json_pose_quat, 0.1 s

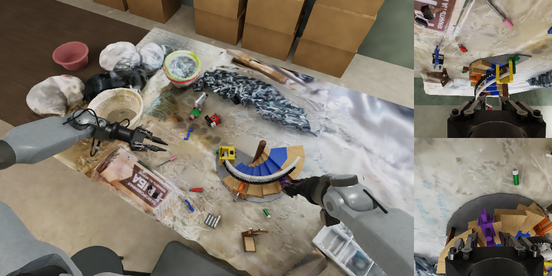R 549 -152 129, 38 33 -86, -65 76 1, 41. L 470 297 166, 28 -89 -36, 95 30 0, 25. Camera 135 -39 949, 47 23 -85, 44 -90 0
{"right": {"position": [0.549, -0.152, 0.129], "rotation": [0.244, -0.332, 0.906, 0.092], "gripper": 0.041}, "left": {"position": [0.470, 0.297, 0.166], "rotation": [0.455, 0.489, 0.665, -0.334], "gripper": 0.025}}

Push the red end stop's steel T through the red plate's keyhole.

{"right": {"position": [0.542, -0.159, 0.146], "gripper": 0.042}, "left": {"rotation": [0.456, 0.490, 0.664, -0.334]}}
